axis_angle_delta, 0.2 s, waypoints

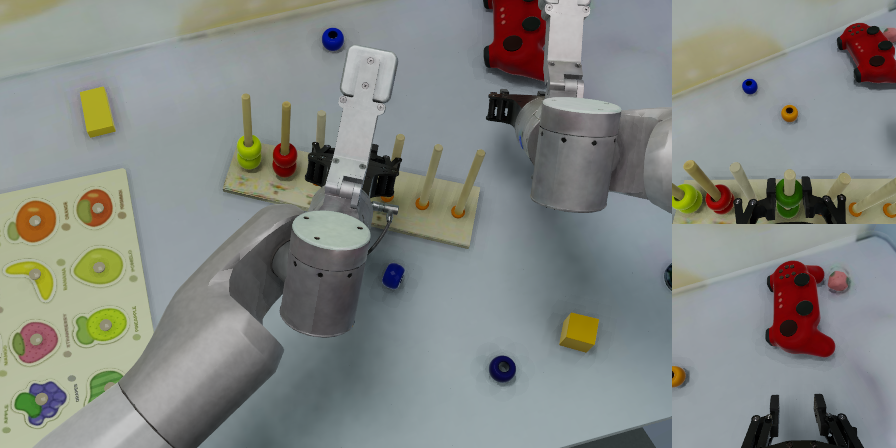R 542 -287 75, 63 -24 -74, -36 -93 0, 33. L 528 -96 78, 70 -33 -63, -46 -89 -4, 25. Camera 131 44 842, 39 -12 -91, -28 -96 0

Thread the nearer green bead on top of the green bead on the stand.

right position: -0.1 0.0 0.0; rotation: 0.62 0.21 0.76 0.5; gripper: 3.2
left position: -0.3 0.3 -1.3; rotation: -0.13 0.99 -0.10 0.4; gripper: 1.8
